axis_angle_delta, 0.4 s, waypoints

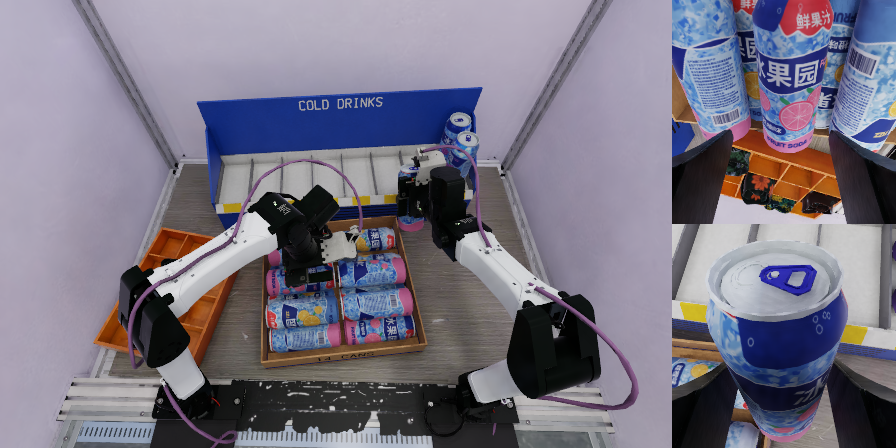R 449 -193 208, 88 21 -42, 23 -97 -1, 65. L 267 81 173, 15 -15 -98, -98 -13 -13, 77. Camera -95 -21 892, 56 2 -83, 1 -100 -2

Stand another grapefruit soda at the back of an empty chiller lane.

right position: 1.0 -0.1 6.3; rotation: 0.18 -0.98 0.03 13.1; gripper: 2.4
left position: 0.1 0.0 0.0; rotation: 0.20 -0.36 0.91 0.3; gripper: 7.7
